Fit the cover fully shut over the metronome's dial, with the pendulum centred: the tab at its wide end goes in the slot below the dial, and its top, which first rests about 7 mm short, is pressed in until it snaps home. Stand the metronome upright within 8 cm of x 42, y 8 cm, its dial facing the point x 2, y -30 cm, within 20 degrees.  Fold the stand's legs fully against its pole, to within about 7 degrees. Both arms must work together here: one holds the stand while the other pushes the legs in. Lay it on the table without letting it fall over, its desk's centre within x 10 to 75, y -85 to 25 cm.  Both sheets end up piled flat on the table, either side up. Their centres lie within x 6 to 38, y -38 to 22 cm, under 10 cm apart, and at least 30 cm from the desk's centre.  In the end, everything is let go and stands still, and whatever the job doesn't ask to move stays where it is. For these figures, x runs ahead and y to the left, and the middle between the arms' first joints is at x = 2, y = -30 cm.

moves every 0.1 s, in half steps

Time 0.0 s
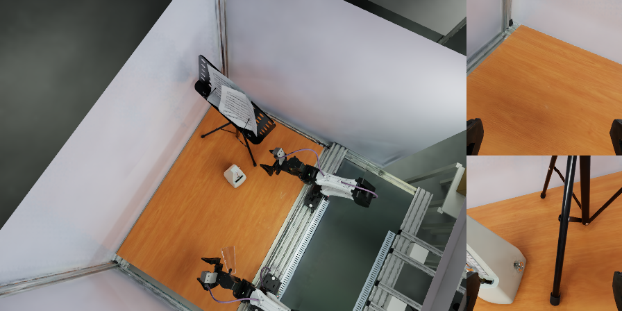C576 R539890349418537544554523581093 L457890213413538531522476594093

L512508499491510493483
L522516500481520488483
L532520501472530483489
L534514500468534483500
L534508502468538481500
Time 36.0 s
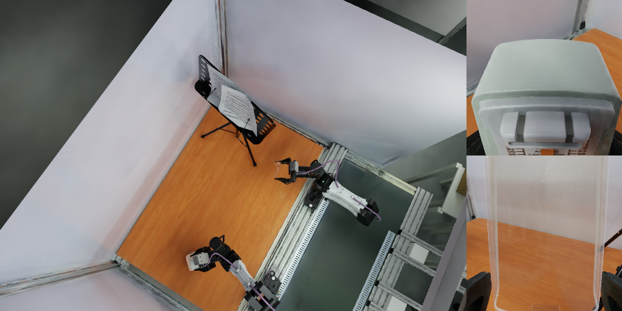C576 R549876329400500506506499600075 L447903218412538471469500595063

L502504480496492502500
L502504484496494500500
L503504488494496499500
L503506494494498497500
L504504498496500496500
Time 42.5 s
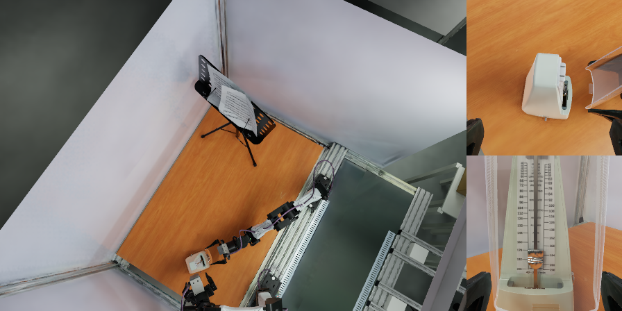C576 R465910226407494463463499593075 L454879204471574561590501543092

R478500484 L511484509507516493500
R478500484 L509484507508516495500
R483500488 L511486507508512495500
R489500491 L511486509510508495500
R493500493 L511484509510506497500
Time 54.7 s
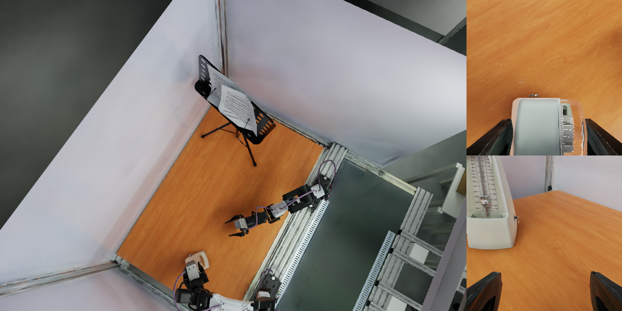C576 R489909260406514470469495595061 L449891217477573564593497537050

R528430576504500516500 L502496502502500500495
R518434560502500516500 L502496502502502500495
R516430561502500516500 L502496502502502500506
R520432560502498516500 L502496502
R530436577503500514500 L502496502
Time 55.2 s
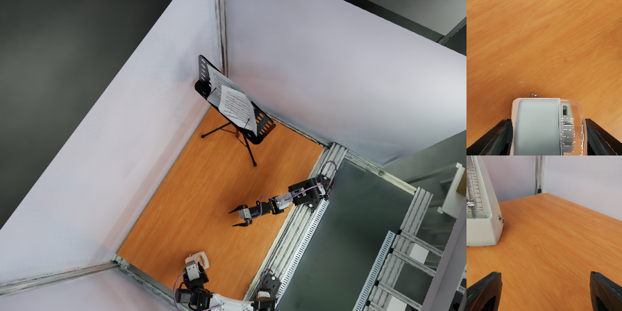C576 R494904273405512472471494595061 L449891217477573564593497537050

R520440560503500514500 L502496502
R522438558504500516500 L502496502
R526444558505498514500 L502496502
R534446573505498512500 L502496502
R523446562503500512500 L502496502
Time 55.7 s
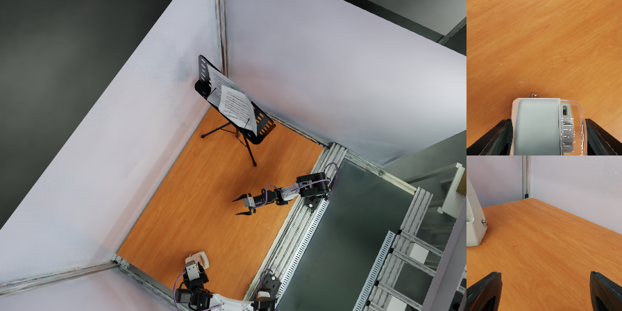C576 R498897287403509475475492596061 L449891217477573564593497537050

R524448558505498512500 L502496502
R530460553505496508500 L502496502
R539464566507496505500 L502496502
R530466557505498506500 L502496502
R530464553505498506500 L500496502
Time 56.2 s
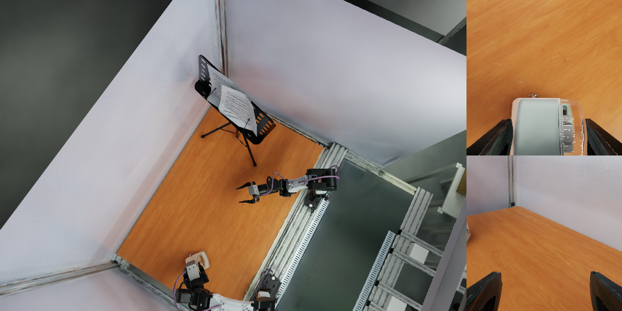C576 R503890300403505478478491597061 L449891217477573564593497536050

R533470551504496504500 L500496502
R541470566504496502500 L500496502
R532472555 L498496502
R533472549504496504500 L498496502
R537478544504494502500 L498496502
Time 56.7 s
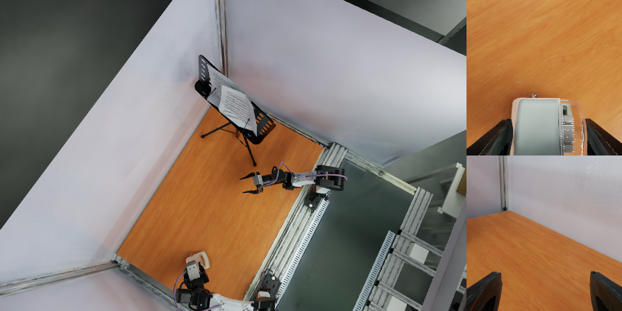C576 R508886312402503479479490597061 L449891217478573564593497536050

R544476560502496500500 L496496502
R535476551 L496496500
R535474545502496502500 L496498500
R537482544502494500500 L496498500
R543478562 L496498502
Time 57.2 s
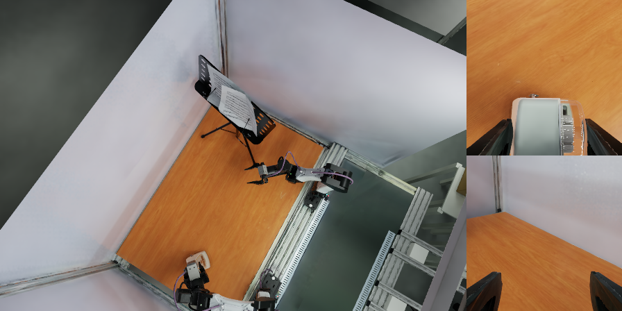C576 R514881325402501482482490598061 L449891217478573564593496536050

R535478549 L496498502
R533474543500496502500 L496498502
R531470543500494502500 L496498500
R537462563 L496498500
R527460551 L496498500
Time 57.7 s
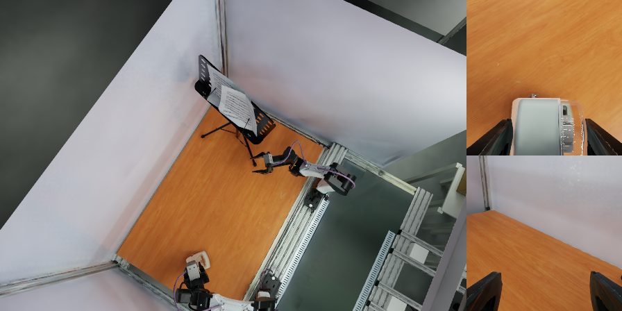C576 R520879338401502485485491598061 L449891217478573564593496536050

R521456548501496506500 L496498502
R517460548500494504500 L496498502
R519460564498496504500 L496498500
R513464583496500502500 L496498500
R505474582494498499500 L496498500
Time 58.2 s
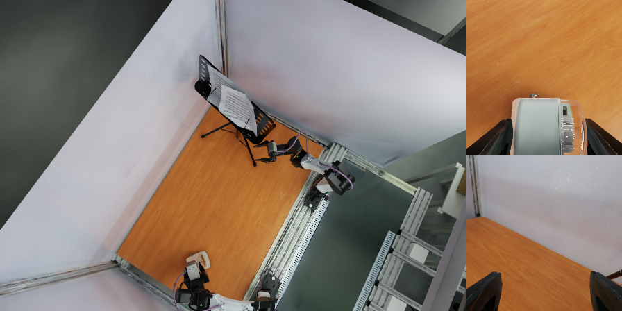C576 R523873351401498487487490599061 L449891217478573565593495537050

R500478578494498497500
R494478581492498497500 L496500500
R490480581492498497500 L496500500
R485484584490500497500 L496500500
R483488586489500495500 L496500500
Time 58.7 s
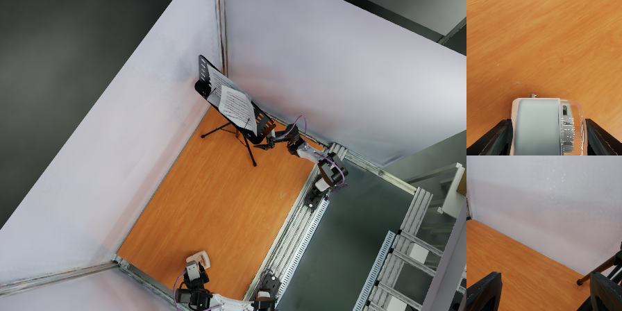C576 R521869368401498488488493599061 L449891217478573565593495537050

R481486588489502495500
R481486584489502495500
R486490562491502495500
R489496551489500495500
R493496547492500497500
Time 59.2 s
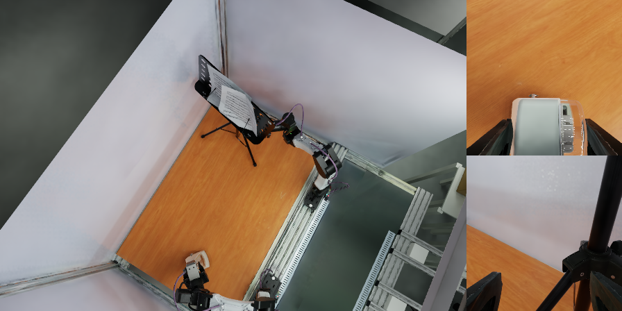C576 R517867381401499489489496599061 L449891217477573565593496537050

R493494549492500497500
R497494545494502497500
R498492536494502497500
R499492528494502497500
R499494526494502497500
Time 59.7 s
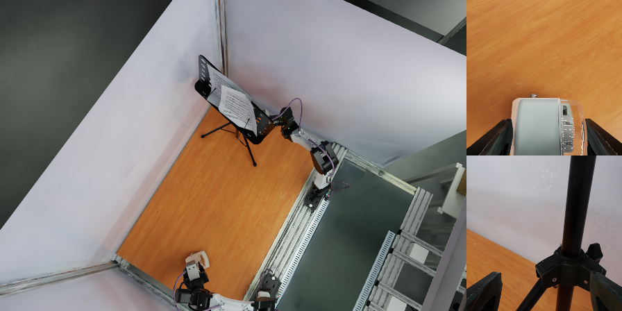C576 R515866388400499490490498600061 L449891217477573565593496537050

R499496528494502497500
R499496528
R501496528
R502496522
R504496516
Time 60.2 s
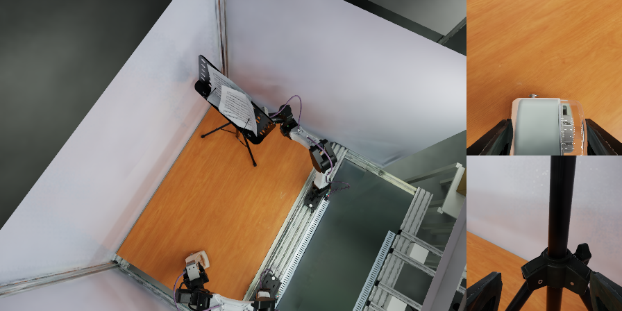C576 R514867391400500491491499600061 L449891217477573565593496537050

R505496512
R505496510
R505494510
R505494510
R505496510
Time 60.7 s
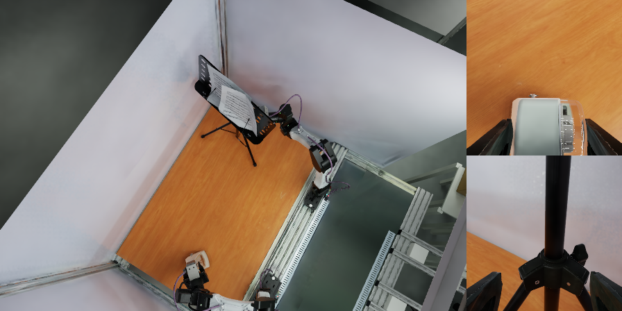C576 R514866392400500491491500600061 L449891217477573565593496537050

R503500506
hold
hold
hold
hold
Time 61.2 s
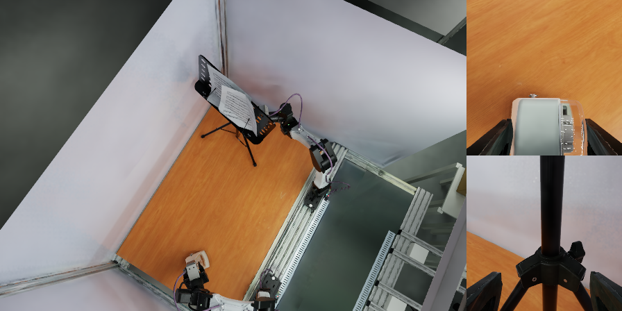C576 R515866392400500491491501600061 L449891217477573565593496536050

hold
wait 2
R474486503500492500500 L500500498500500500531
R446476506500484500500 L500500498500498500531
R424472502500482500500 L502504498498498498521
R416482489498482498500 L508508495496498496500
